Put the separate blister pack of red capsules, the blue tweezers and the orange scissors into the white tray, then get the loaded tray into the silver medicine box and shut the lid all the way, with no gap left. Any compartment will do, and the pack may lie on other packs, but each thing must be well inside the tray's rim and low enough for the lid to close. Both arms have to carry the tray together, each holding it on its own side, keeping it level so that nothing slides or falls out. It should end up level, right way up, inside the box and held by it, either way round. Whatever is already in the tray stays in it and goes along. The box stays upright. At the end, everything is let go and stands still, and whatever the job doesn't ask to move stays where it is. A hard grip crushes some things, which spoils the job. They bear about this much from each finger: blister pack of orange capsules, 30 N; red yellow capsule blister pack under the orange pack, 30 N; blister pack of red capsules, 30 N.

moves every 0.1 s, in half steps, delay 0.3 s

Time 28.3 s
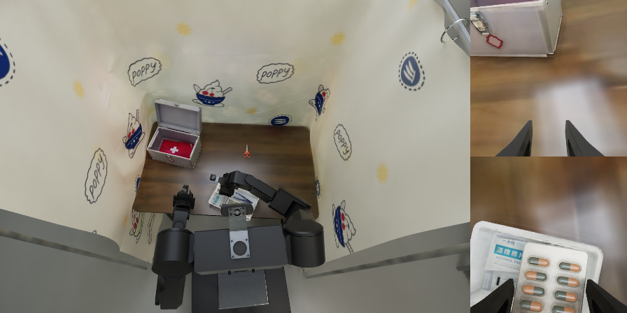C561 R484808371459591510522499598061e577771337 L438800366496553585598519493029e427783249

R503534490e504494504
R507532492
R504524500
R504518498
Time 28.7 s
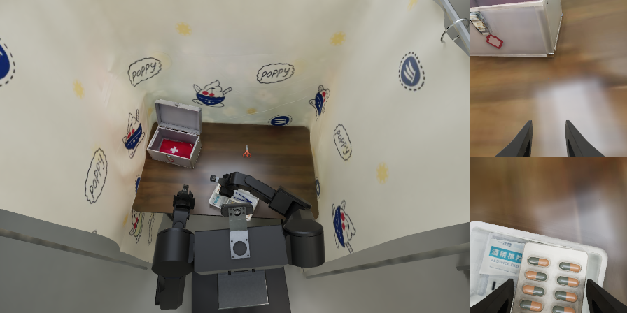C561 R484812370460591509521499598061e577771338 L438800366496553585598519493029e427783249

R504516498
R504516498
R504516498
R504514496
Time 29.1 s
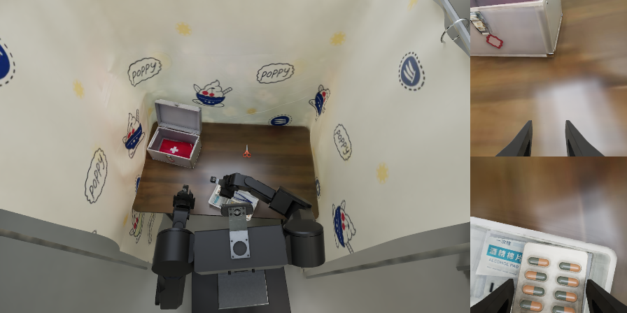C561 R484813370459591509521500598061e577771338 L438800366496553585598519493029e427783249

R504514496
R504514496
R504514498
R502510496
R502508496
R502506496
R500506496
R500506496498502500514
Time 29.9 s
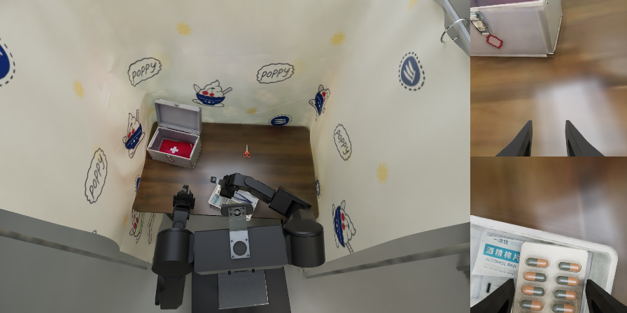C561 R484813371460591509521500598060e577771338 L438800366496553585598519493029e427783249

R502506496498502500506
hold
R496494498
R496494498
R496494498
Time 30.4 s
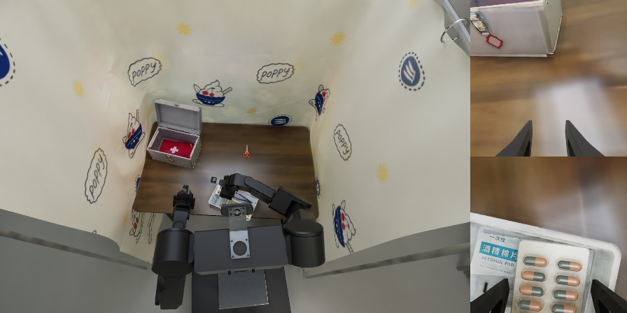C561 R485815371461592509522500598067e577771338 L438800366496553585598519493029e427783249

R498496498
R500478502500506502500
R503460508502514502500
R506452523503524508500
R511460533505532508500
R526478548504532506500
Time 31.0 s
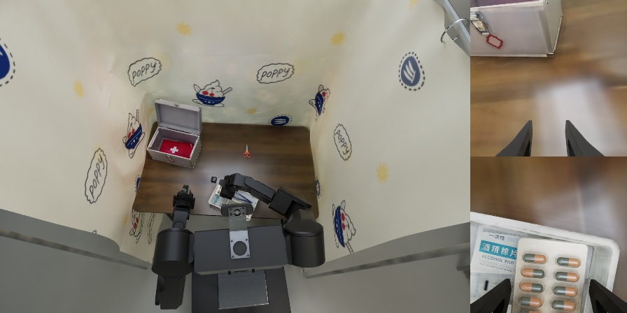C561 R486812371463592511527500596067e577771337 L438800366496553585598519493029e427783249

R530486558502528506500
R530492556502524504500
R535498563502528502500
R542500574504536502500e509490509
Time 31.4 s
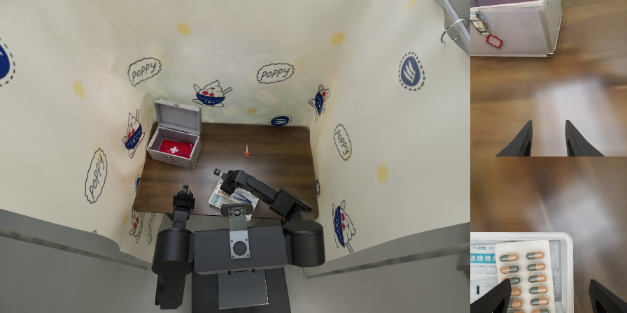C561 R489807379461590521546499589067e578773335 L438800366496553585598519493029e427783249

R530500555504524502500e509490511
R532498553504522500500
R535492571504532502500
R527490560504524502500
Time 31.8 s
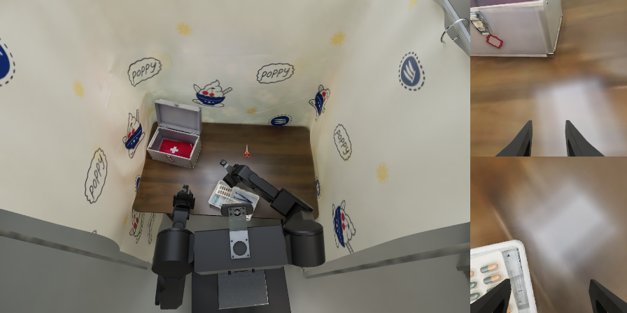C561 R495808389464589529564500577067e579772335 L438800366496553585598519493029e427783249

R523488562504522502500
R522484572504530504500
R519484562504524502500
R521484562504524500500
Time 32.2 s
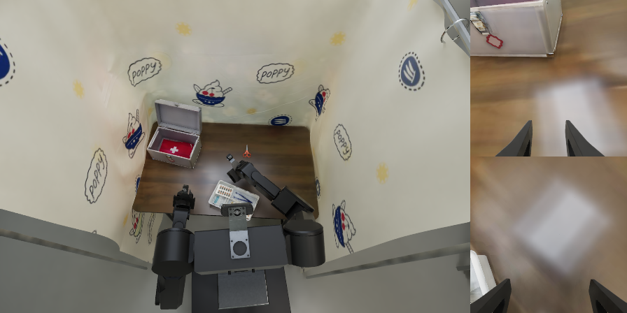C561 R501809397469588535575500567067e579772335 L438800366496553585598519493029e427783249

R527488570502530500500
R519486562500522502500
R523484566502524500500
R528488572500530500500
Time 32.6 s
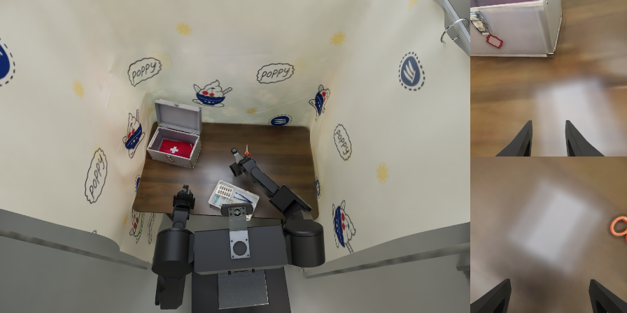C561 R506809407476588541586500551067e577772337 L438800366496553585598519493029e427783249

R521488562500524500500
R523488564500524500500
R525496564500528500500
R522496558500524500500
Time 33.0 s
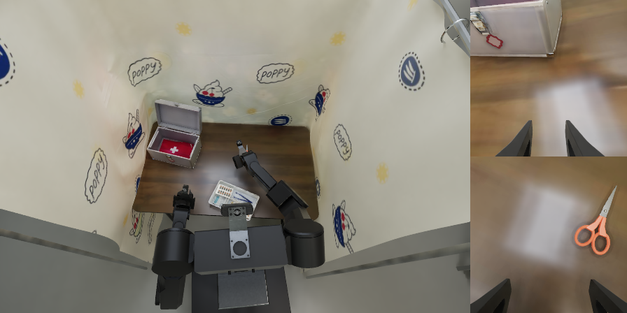C561 R511809418484589544594500534067e572770341 L438800366496553585598519493029e427783249

R516500547500522500500
R515506541500524500500
R509508535500522500500
R506502529500516500500
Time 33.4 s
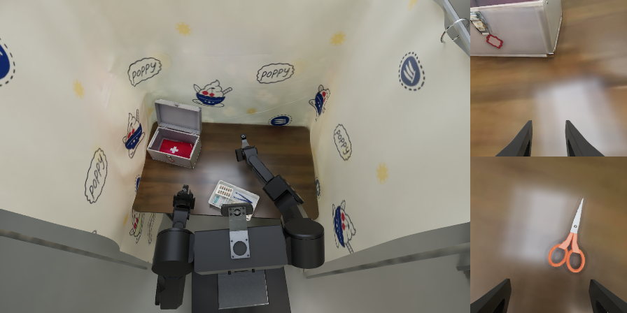C561 R516810426491589545598499520067e568768344 L438800366496553585598519493029e427783249

R504500522500512502500
R502498520502512502500
R499500518500512500500
R497500518500510500500
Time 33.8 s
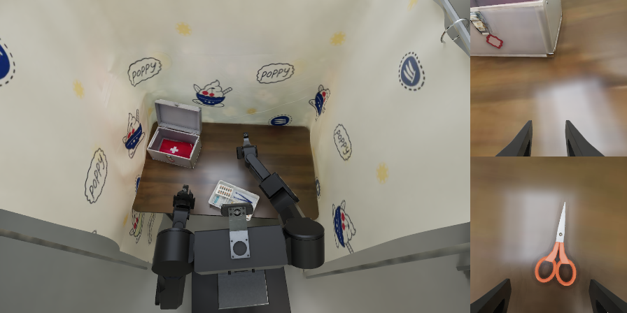C561 R518814429497589545600499508067e564767346 L438800366496553585598519493029e427783249

R497498518502510502500
R501496518502512502500
R499494514500508500500
R495488514
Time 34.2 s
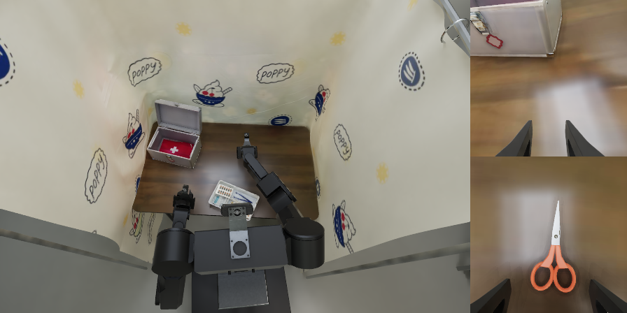C561 R518817430500590545600499501067e561767346 L438800366496553585598519493029e427783249

R495482516
R495482516
R495482516
R497486512
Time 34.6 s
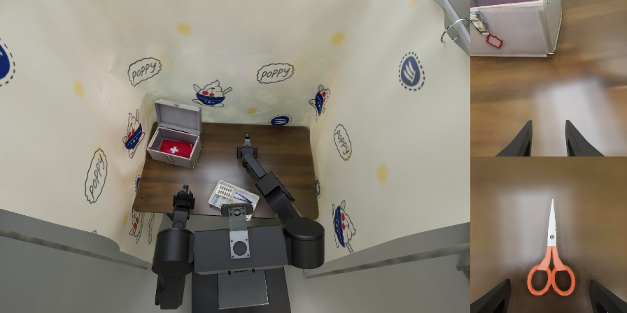C561 R518818430502590544600499498067e559767347 L438800366496553585598519493029e427783249

R500494506
hold
hold
hold
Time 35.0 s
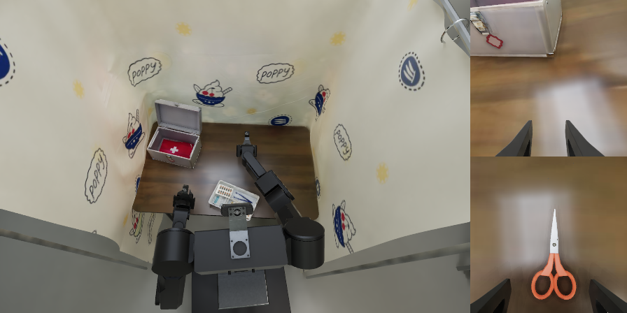C561 R518816432502589545600499497067e559766347 L438800366496553585598519493029e427783249

hold
R500510496
R503520492
R503526486
R501528484
R501532482
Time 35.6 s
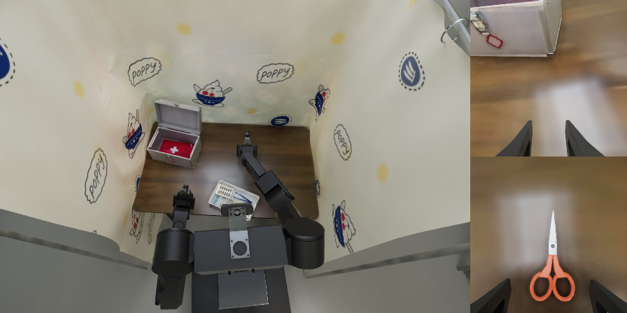C561 R518816433502589546600499497067e559766347 L438800366496553585598519493029e427783249

R500538480
R500540480
R498540480
R500538480
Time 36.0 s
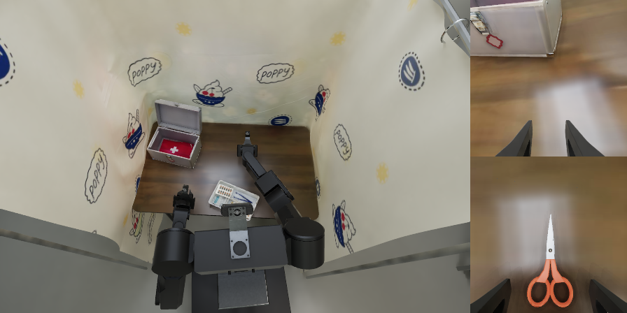C561 R519817433503588547600499497067e559766347 L438800366496553585598519493029e427783249

R498534480494500504500
R498528480494500504500
R498524480
R497522482
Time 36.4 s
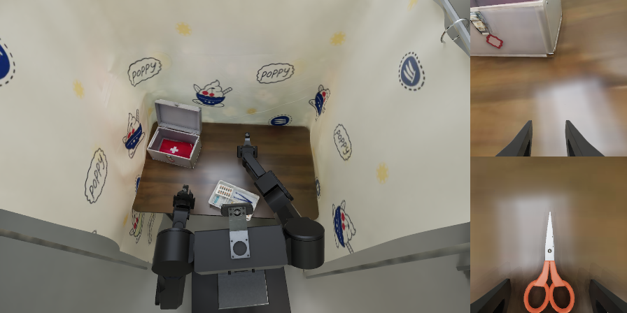C561 R519820433503588547600498497067e558767347 L438800366496553585598519493029e427783249

R497522482496500502495
R497522482496500502495
R497518484496498502493
R496506494498498502493
R500504496500500500493
